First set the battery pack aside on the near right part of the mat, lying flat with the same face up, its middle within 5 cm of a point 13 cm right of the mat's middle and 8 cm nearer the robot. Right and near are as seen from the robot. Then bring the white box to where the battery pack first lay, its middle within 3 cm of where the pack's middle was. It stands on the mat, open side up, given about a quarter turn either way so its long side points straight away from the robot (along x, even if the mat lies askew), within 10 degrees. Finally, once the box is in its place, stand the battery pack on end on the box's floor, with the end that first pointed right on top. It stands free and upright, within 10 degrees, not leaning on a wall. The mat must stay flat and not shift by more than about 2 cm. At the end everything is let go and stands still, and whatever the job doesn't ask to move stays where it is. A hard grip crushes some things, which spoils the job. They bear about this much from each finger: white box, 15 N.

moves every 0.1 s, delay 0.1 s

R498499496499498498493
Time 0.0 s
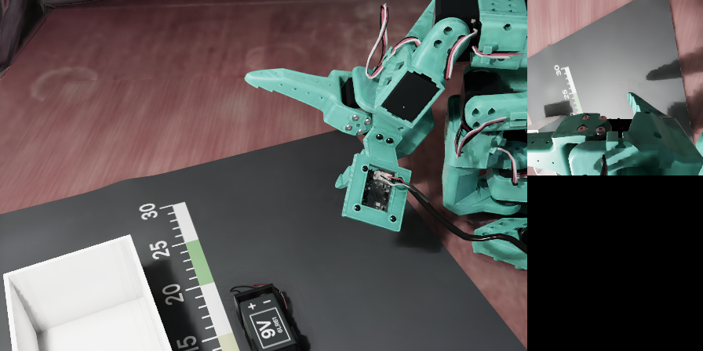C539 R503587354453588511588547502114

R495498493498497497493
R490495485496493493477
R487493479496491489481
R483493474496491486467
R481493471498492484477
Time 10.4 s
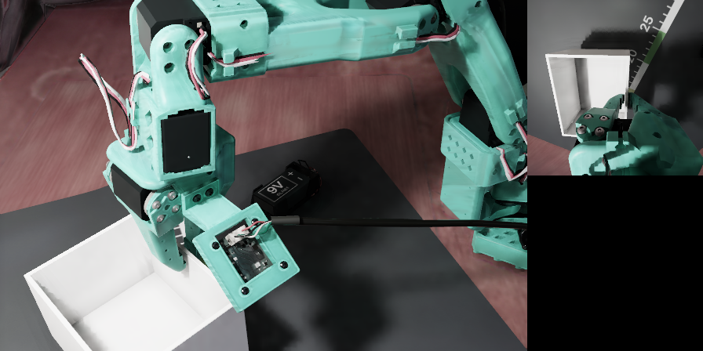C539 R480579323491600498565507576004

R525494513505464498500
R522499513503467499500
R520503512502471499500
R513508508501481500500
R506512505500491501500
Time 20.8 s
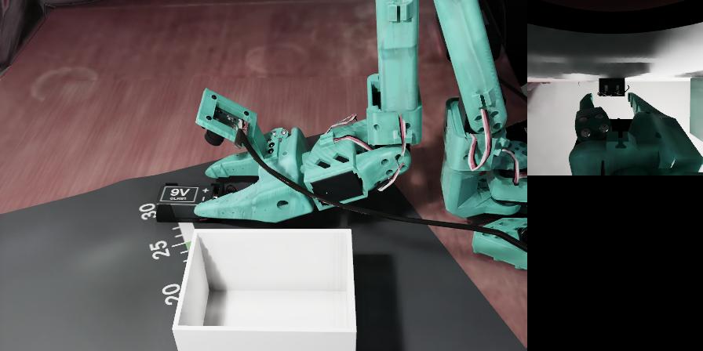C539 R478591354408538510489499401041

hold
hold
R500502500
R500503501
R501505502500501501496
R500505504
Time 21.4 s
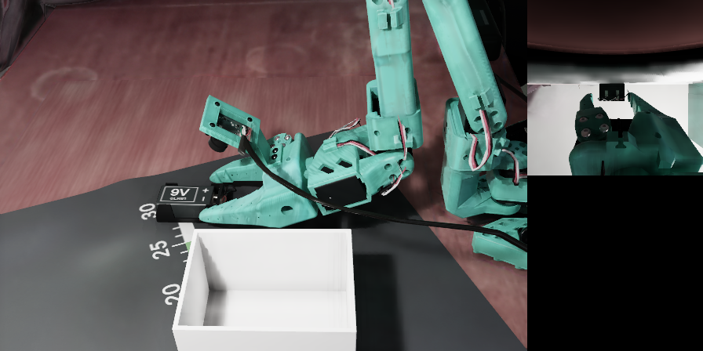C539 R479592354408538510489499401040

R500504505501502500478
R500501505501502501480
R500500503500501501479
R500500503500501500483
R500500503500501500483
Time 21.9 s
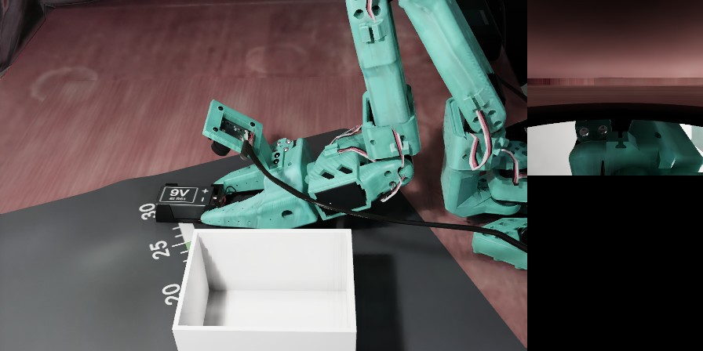C539 R479593355408538511488500401028

R500499503500501501483
R500499503
R499500503
hold
hold
hold
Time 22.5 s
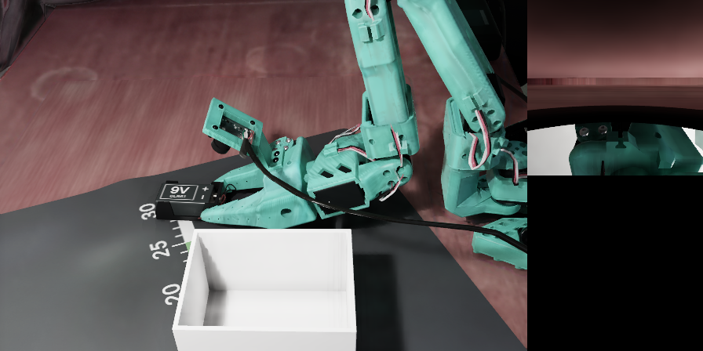C539 R479594356408538512487500401028

hold
R500494500500500498490
R500488500500500495490
R501476499503498492490
R501468498506495490490
R500474497505496493490
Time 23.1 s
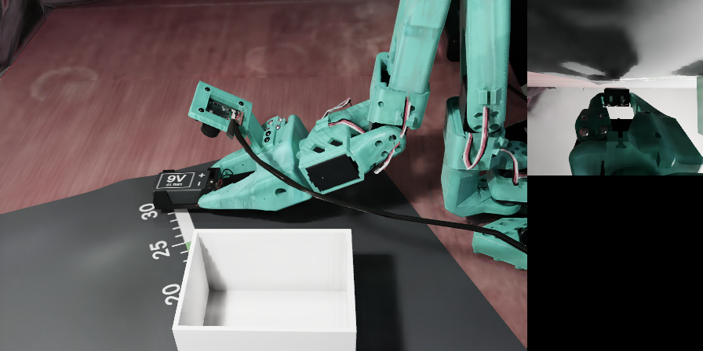C539 R479588356414549512488504401028

R502472494516488492490
R503470492527480491490
R501468489531474493490
R502470488534470493490
R503471487534469493490
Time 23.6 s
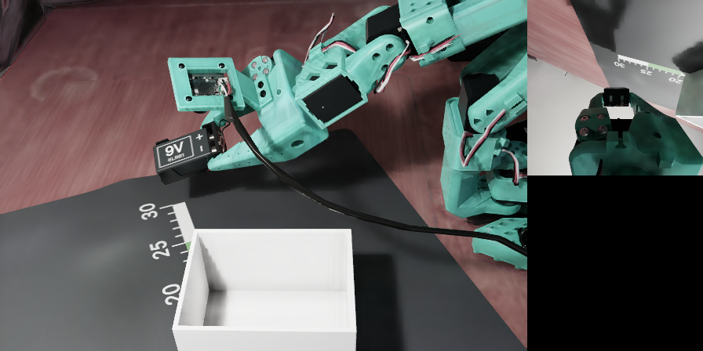C539 R482576354423563508530547417028

R503471487534468494490
R504475486532467494490
R505479486531467494490
R507487482529465493490
R509494479526464492490
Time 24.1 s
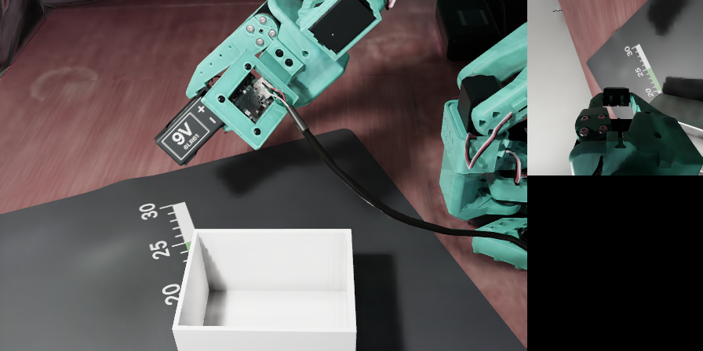C539 R484565347430572502571569488028

R510499478525463491490
R510502477524461492490
R510502477524460493490
R511502477523459493490
R511502477522458494490
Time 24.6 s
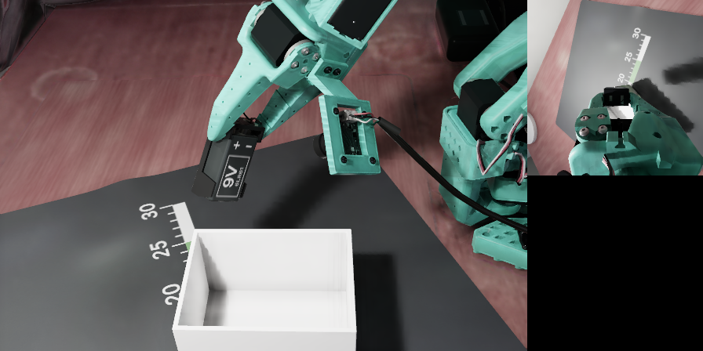C539 R489565336446584491559545567028

R511502478521457494490
R511502478520456495490
R512502478519454495490
R512502479518455495490
R511502480516457496490
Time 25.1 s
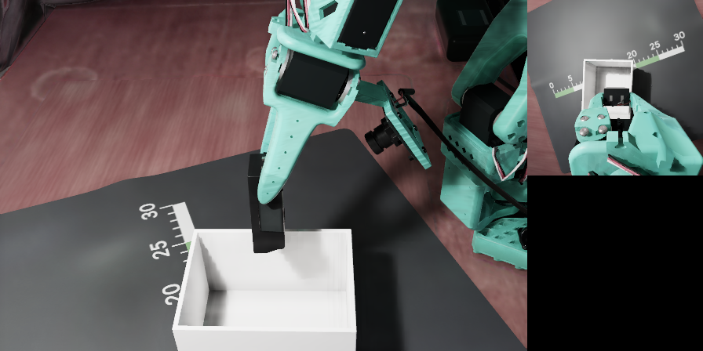C539 R494567325466593487487509599028

R508502485511469497490
R506501489507480498490
R504500494503490499490
R502500498501497499490
R502500499
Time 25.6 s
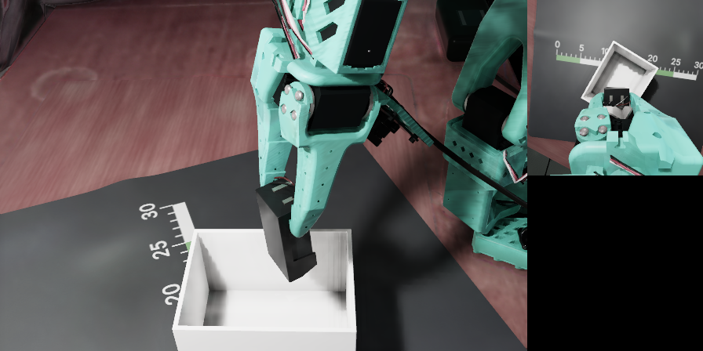C539 R496567321473595487456500590028

R502500499
R502499499
R502499499
R502500499
hold
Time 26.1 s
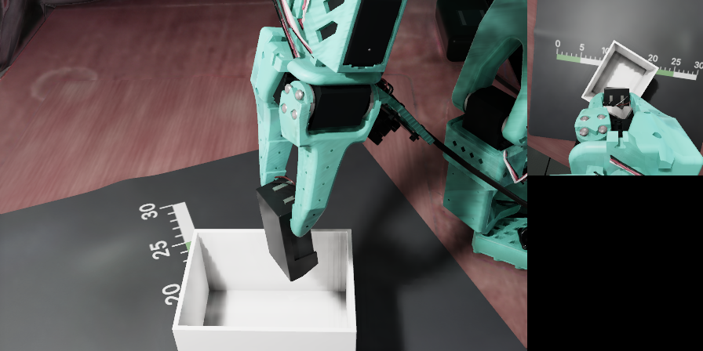C539 R496567321473596487456500590028

hold
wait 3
R500504500
R500508500499500501490
R499515500
R499519500498500503490
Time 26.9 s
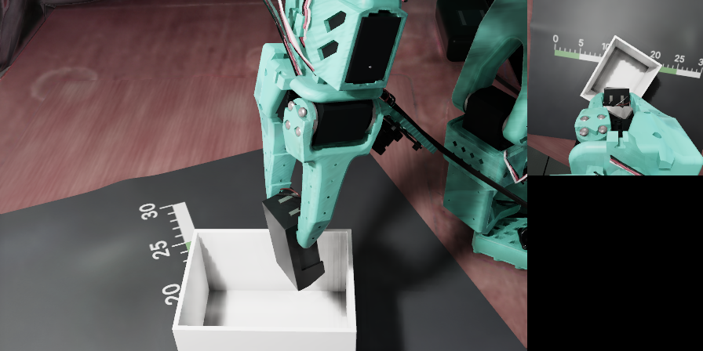C539 R496571321475596488455500589028

R499521500498500504490
R498522500498500504490
R498521501498500503490
R499518501498500503490
R499512501
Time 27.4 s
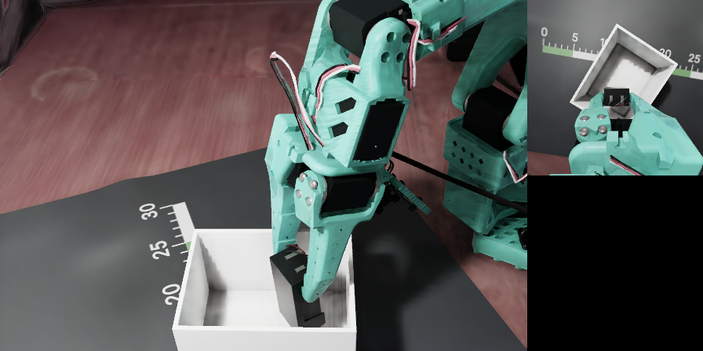C539 R497583321472595486454500589028

R498508500
R497505499
R499504500
R499502500
R499502501
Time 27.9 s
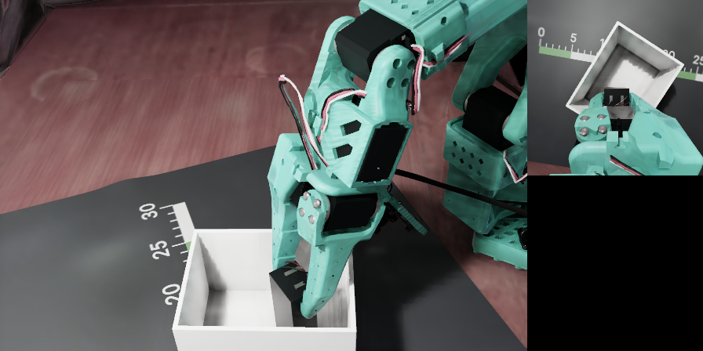C539 R496585321469594484454500589028

R499502501
R499502501
R499502501
R500502501
hold
hold
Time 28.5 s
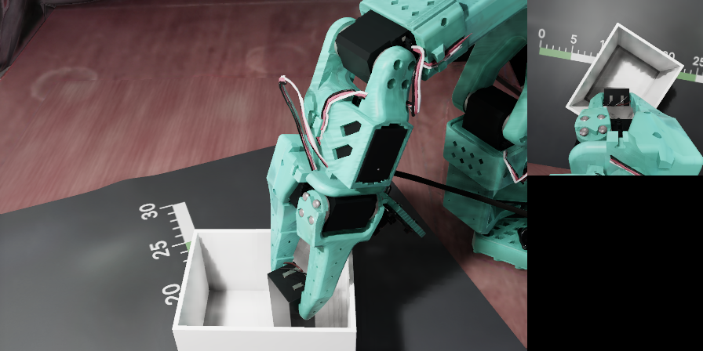C539 R496585321468593483454500589028

hold
R500501502
R499498502500501500514
R499496503500502500509
R500487502500502500508
R500477500
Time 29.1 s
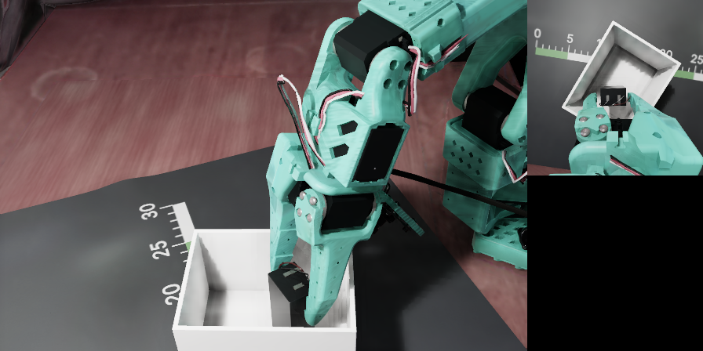C539 R497585322472595486455500589036

R500466500499500502506
R504460502499500502505
R503465502498500504506
R503473501498500504500
R502484500
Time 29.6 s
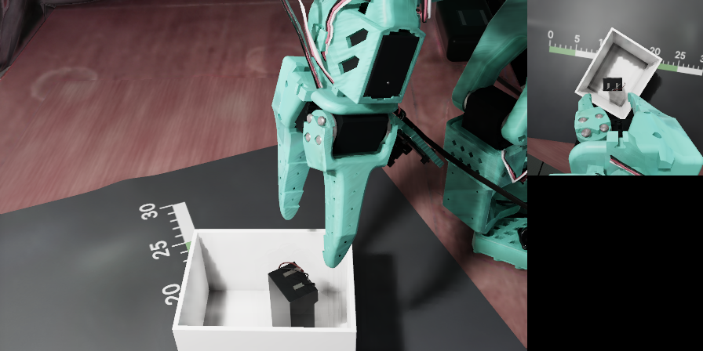C539 R499571323472595487456499590044

R500491499
R500494499
R500495499
R501495500
R501495500
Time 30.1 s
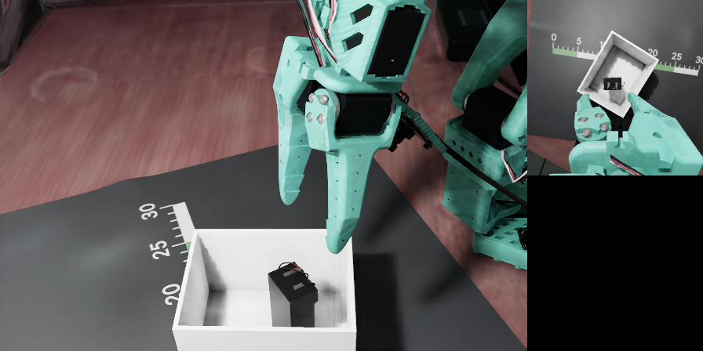C539 R499570323471595486456499590044

R500496499
R500498500
hold
hold
hold
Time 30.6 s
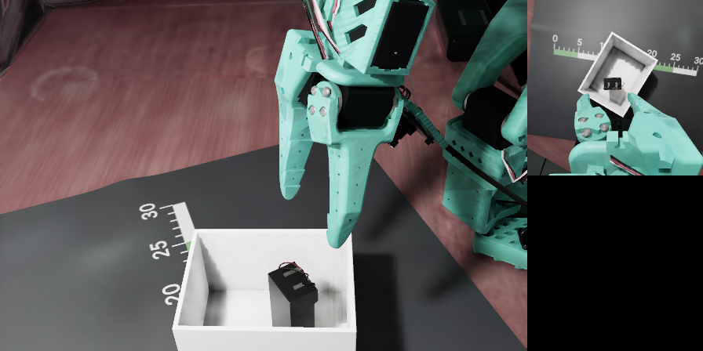C539 R498569323470594486456499590044

hold
hold
hold
hold
hold
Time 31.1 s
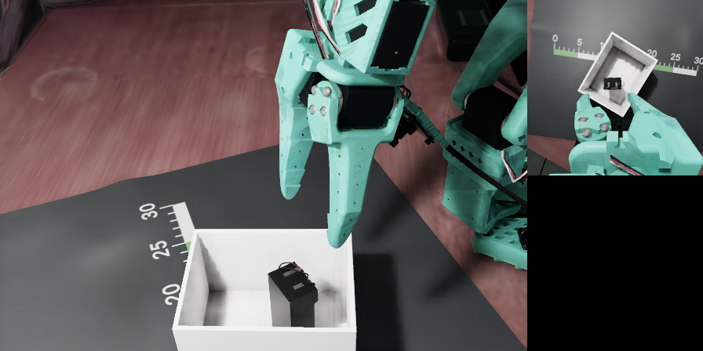C539 R498569323470594486456499590044

hold
hold
hold
hold
hold
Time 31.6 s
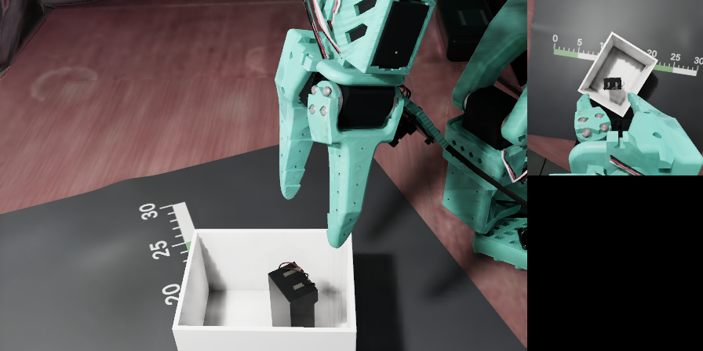C539 R498569323470594486456499590044

hold
hold
hold
hold
hold
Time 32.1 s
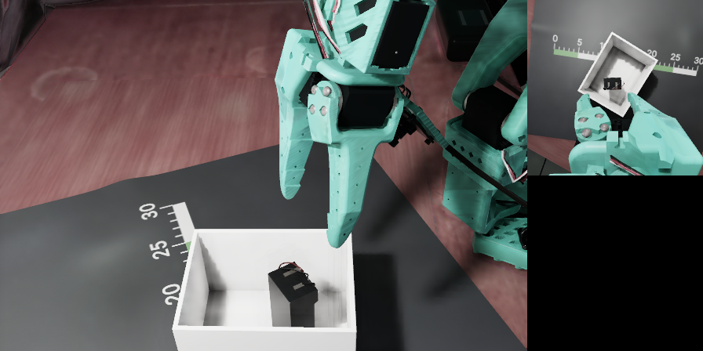C539 R498569323470594486456499590044

done
